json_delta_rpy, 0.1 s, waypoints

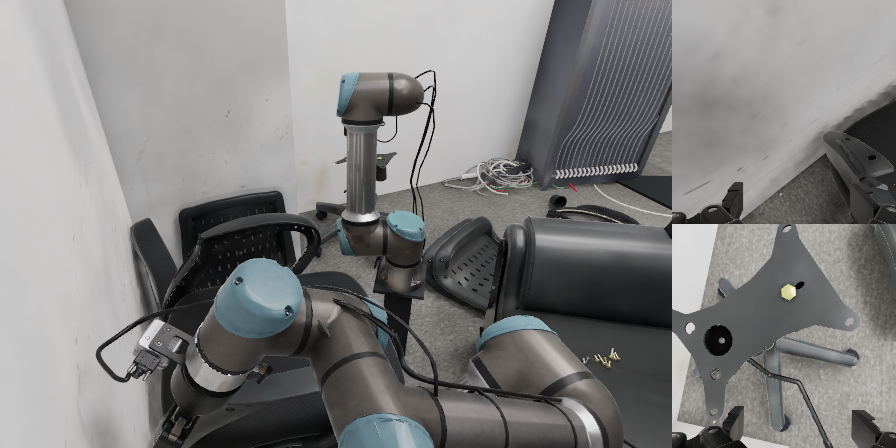R 246 -996 503, -2 -9 -100, -68 73 -5, 88. L 256 387 746, 48 1 -88, -1 -100 -2, 88. Camera -29 683 1322, 17 -80 -57, -98 -21 0

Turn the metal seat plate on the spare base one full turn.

{"right": {"position": {"x": -7.3, "y": -8.2, "z": -6.4}, "rotation": {"roll": 0.0, "pitch": 0.7, "yaw": 0.9}}}
